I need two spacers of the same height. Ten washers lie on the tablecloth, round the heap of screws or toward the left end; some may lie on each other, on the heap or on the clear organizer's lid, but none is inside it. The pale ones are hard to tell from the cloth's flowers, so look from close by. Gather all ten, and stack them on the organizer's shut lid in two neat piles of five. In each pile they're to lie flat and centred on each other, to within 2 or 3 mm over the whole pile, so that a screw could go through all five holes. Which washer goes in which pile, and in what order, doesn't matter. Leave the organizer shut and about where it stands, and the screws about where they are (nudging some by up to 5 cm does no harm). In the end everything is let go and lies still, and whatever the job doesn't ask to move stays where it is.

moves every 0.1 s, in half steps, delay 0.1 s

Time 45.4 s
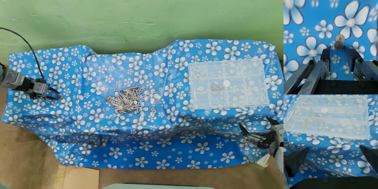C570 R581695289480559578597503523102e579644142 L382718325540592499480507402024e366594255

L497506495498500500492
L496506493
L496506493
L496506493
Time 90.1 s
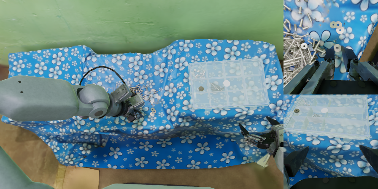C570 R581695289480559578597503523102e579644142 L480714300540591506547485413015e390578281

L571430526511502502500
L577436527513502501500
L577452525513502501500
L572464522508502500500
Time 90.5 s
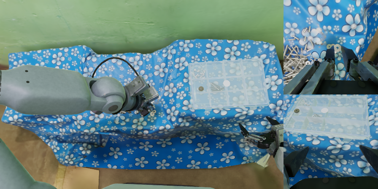C570 R581695289480559578597503523102e579644142 L494702305538592512548492413015e398572284

L557474519506502501500
L558480524509500502500
L566482523509500502500
L561484520506502501500
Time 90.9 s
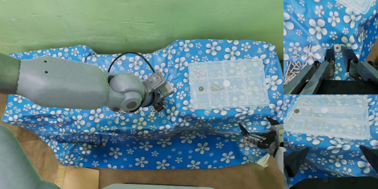C570 R581695289480559578597503523102e579644142 L506697309536592516548497412015e409570289

L562486522506502501500e561488520
L567486525509500502500e568490520
L562484524508500500500
L556490521506500501500
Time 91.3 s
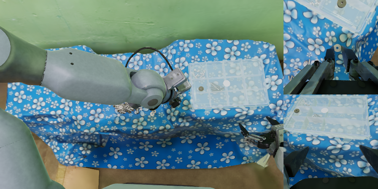C570 R581695289480559578597503523102e579644142 L518695312535592520547501412015e422568294

L549496520506500501500
L546494517
L538496514504500501500
L525496511e510520510
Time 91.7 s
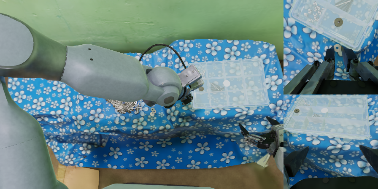C570 R581695289480559578597503523102e579644142 L527694316534591523547505412015e430570296

L520500506e501526512
L520504506502498498500
L520504506
L517502503
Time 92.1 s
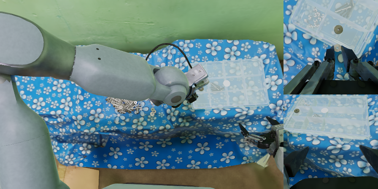C570 R581695289480559578597503523102e579644142 L531695317533591525547506412015e432573298

L513500505502500500500
L513500505e502520508
L515502505e500524508
L515502505502500500500
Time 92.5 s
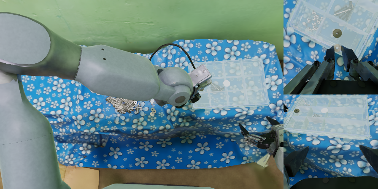C570 R581695289480559578597503523102e579644142 L533696318533591525547507412015e434575299

L509500504
L506498499
L502496502
L502496502
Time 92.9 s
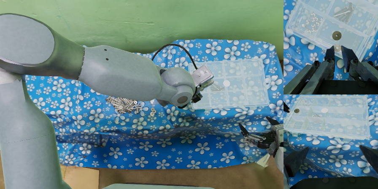C570 R581695289480559578597503523102e579644142 L534696318533591526547508412015e435577300

L504496501
L504496501
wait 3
L508500507
L515502511
L517502511
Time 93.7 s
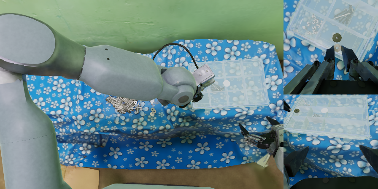C570 R581695289480559578597503523102e579644142 L536696319533590527547508412015e435577300

L512504508502500498500
L509504506e495520507
L507504505e497522507
L508502507
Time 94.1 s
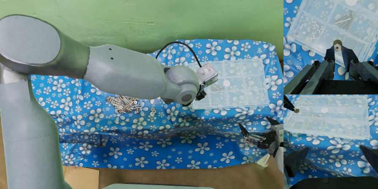C570 R581695289480559578597503523102e579644142 L538696321534590527547509412015e437579301

L508502509
L507504503
L504502499
hold
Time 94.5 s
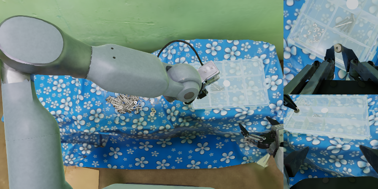C570 R581695289480559578597503523102e579644142 L540696322534590528547509412015e437580301

hold
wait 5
L500502500500500500514
L500500500500500500505
hold
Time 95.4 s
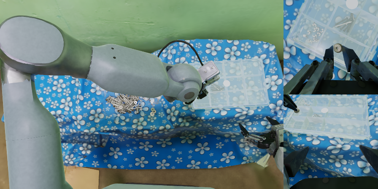C570 R581695289480559578597503523102e579644142 L540696322534590527547508412020e437580301

hold
hold
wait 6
L500490498500500500505
L500480498500500500505
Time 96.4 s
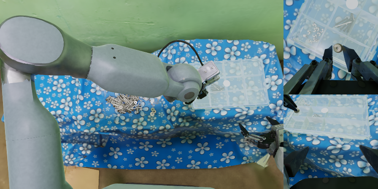C570 R581695289480559578597503523102e579644142 L540696322534590527547508412021e437580301

L474478495
L450480494
L432492490498500500500
L428500487
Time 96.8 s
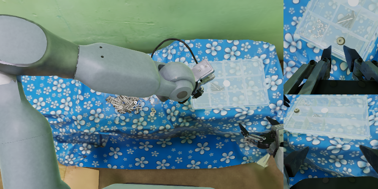C570 R581695289480559578597503523102e579644142 L534692321535590527547508412025e430577299

L434504487497500503500
L436506487
L432508490e456474475
L432512488496498501500e462470473
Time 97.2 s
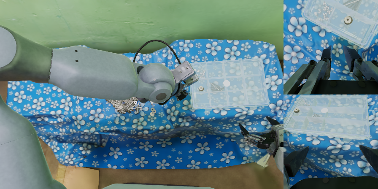C570 R581695289480559578597503523102e579644142 L520692319534590526547507412025e419575295

L430510488
L427510491
L432512488498500500500
L434512487e463480471
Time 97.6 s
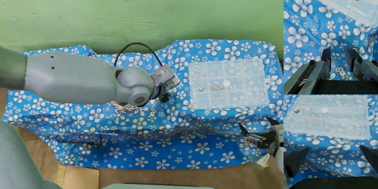C570 R581695289480559578597503523102e579644142 L506694317534591525547506412025e409571290

L430512488496500501500e462476467
L430510490
L430510490
L430512486496498501500
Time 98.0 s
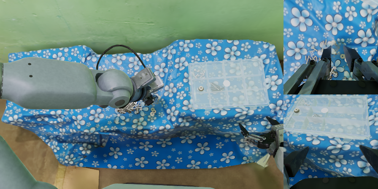C570 R581695289480559578597503523102e579644142 L493696316534591523547505412025e400568283

L434512487e464488465
L435516491e468488466
L430520490498500500500
L432522488
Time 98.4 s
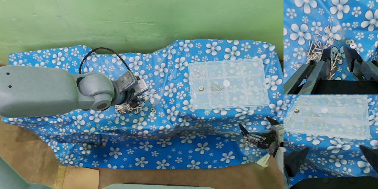C570 R581695289480559578597503523102e579644142 L480698313534592522547504412025e392567276

L437526491496498501500
L436532489
L440532494
L445536493
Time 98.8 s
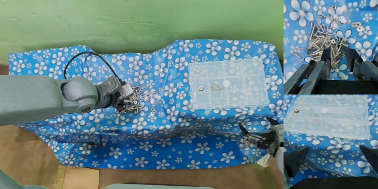C570 R581695289480559578597503523102e579644142 L467704311534592520547502412025e384569270

L454536495496498501500
L460534492
L467526497
L479518496
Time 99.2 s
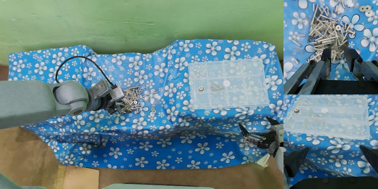C570 R581695289480559578597503523102e579644142 L459710310533592519547501412025e381572268

L483516497
L485516497
L485516495
L487512497
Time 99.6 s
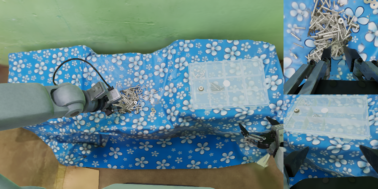C570 R581695289480559578597503523102e579644142 L455713310533593519547501412025e380573267

L487512499
L489512498
L489512496
L489510496
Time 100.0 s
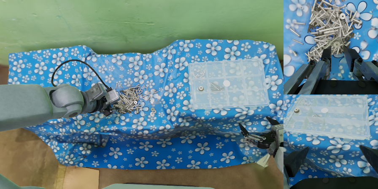C570 R581695289480559578597503523102e579644142 L453715310533593519547501412025e379574267

L491508498
L496506499
hold
hold
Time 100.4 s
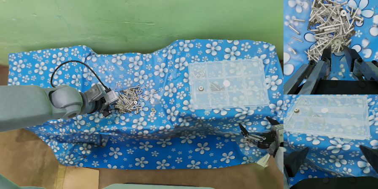C570 R581695289480559578597503523102e579644142 L452716310533593519548501412025e379575267

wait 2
L502504500500494500500
L505508503502488502500
L510508500503488503500
L511506496500492502500
L511506496502492502500
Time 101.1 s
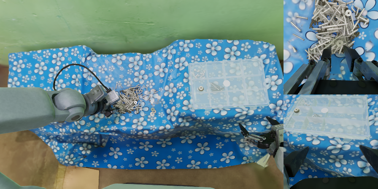C570 R581695289480559578597503523102e579644142 L453717310530593523554503416025e379577268

L508508500502488502500
L513508495502488502500
L512504499502490502500
L511504494
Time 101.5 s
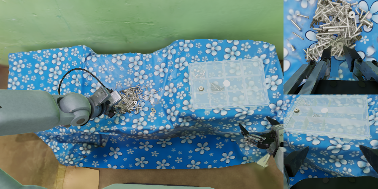C570 R581695289480559578597503523102e579644142 L454719311526593527561506421025e379579270

L506506499
L502506498
L498506500
L498506500
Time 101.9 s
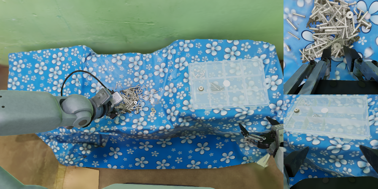C570 R581695289480559578597503523102e579644142 L455720310526593527562506422025e380580271

L496506499
L500500500
hold
hold
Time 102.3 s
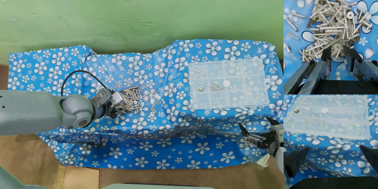C570 R581695289480559578597503523102e579644142 L455720311526592528562506422025e380580271

hold
L498504498
L498506498
L498506498500500500486
L498506498500500500486
L495504497500500500490
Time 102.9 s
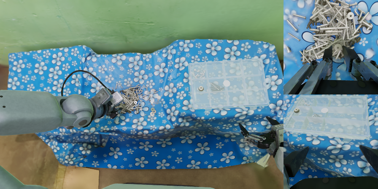C570 R581695289480559578597503523102e579644142 L455720311527592528562506422018e380581271

L494504499
L494504499
L494504499
L494504499500500502506
L494504499
L494504499
L494504499
L494504499
L494504499
L494504499
L494504499
L495490497
L495476497
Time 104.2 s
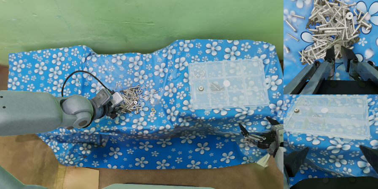C570 R581695289480559578597503523102e579644142 L455720310527592528562506422015e380580271

L520460500
L543452501502504498500
L566440502503508497500
L576434502502506498500
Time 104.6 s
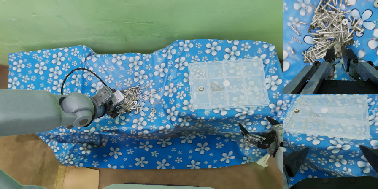C570 R581695289480559578597503523102e579644142 L458713310526593527561506421015e381577270

L580440503503508495500
L575452505503508497500e529484522
L564462501
L570468502503506497500
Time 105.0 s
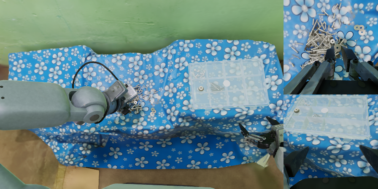C570 R581695289480559578597503523102e579644142 L471703311527592527559506420015e387572274

L573472499503506497500
L569476498502506498500
L571480499502506498500
L574484503
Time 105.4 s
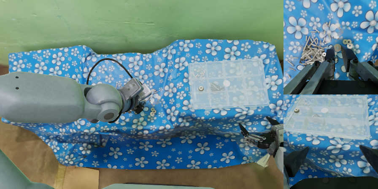C570 R581695289480559578597503523102e579644142 L484699310528592527557507418015e395570281

L572486501502506498500
L572486501503506495500
L574486503502504498500
L569488500502504498500e557494527
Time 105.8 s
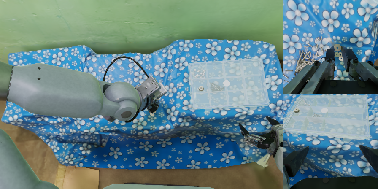C570 R581695289480559578597503523102e579644142 L498697310529592527555507417015e406570287

L572486503503506497500
L574486501
L572486501502504498500
L572488501502506498500
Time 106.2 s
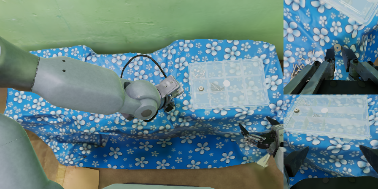C570 R581695289480559578597503523102e579644142 L511695311530591527553508415015e418569293

L574490501502506498500
L570490502
L564496501e535530519
L560502502502504498500e529538520
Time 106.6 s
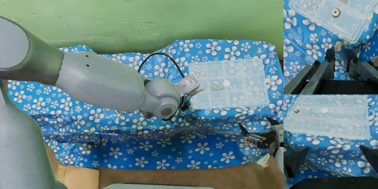C570 R581695289480559578597503523102e579644142 L524694311531591527550509414015e428571296

L554504497
L543502499
L529498500
L522502499500502498500e502528510
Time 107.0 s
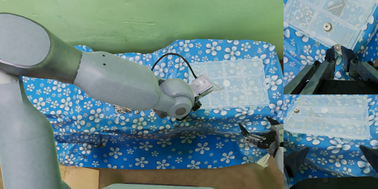C570 R581695289480559578597503523102e579644142 L533695311532591527549508413015e434576299

L520508498e498534511
L520510496
L518504498
L516502499502502498500
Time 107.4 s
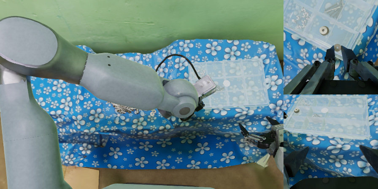C570 R581695289480559578597503523102e579644142 L536697311532591527549508413015e435581301

L514502499e499522506
L514504499e499526506
L516504499
L512500499
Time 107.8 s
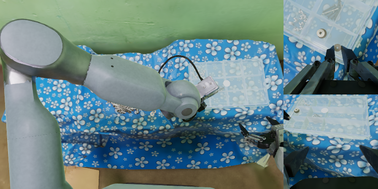C570 R581695289480559578597503523102e579644142 L538698311533591527548508413015e436584302

L508498498
L506496499
L506496499
L506496499
L506496499
L506496499
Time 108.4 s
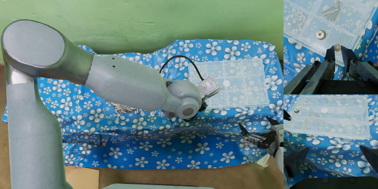C570 R581695289480559578597503523102e579644142 L538699311533590527548508413015e436585302

L503498497
hold
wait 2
L504502501500502500500
L507506503
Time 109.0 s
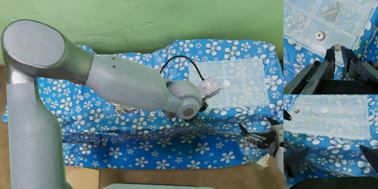C570 R581695289480559578597503523102e579644142 L539698311534590527548508413015e436585302

L507508505500502500500
L505508505
L501506504e497514503
L498504500e495514503
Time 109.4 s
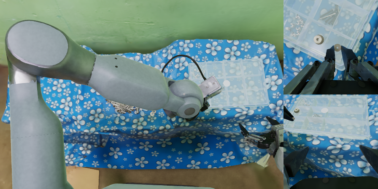C570 R581695289480559578597503523102e579644142 L541699311534590527547508412015e437586302

hold
hold
L497500503
hold
hold
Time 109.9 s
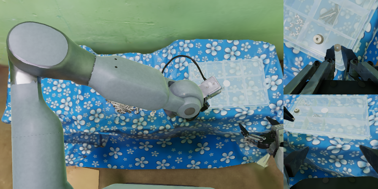C570 R581695289480559578597503523102e579644142 L541700311534590526547508412015e437587303

hold
hold
L500500500502500500514
L500500500502500500506
hold
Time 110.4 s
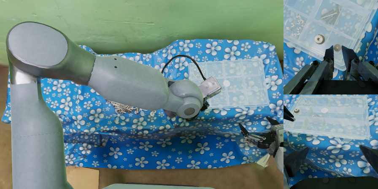C570 R581695289480559578597503523102e579644142 L540699312534590527547509412020e437587303

hold
hold
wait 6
L500490498
L500480498
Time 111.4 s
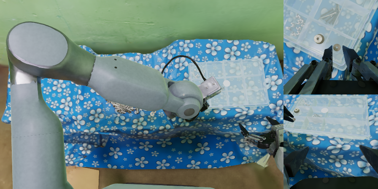C570 R581695289480559578597503523102e579644142 L540700311534590527547509412021e436587302

L478466501500502502500
L456460503500504502500
L440472505500504502500
L431486504500504502500
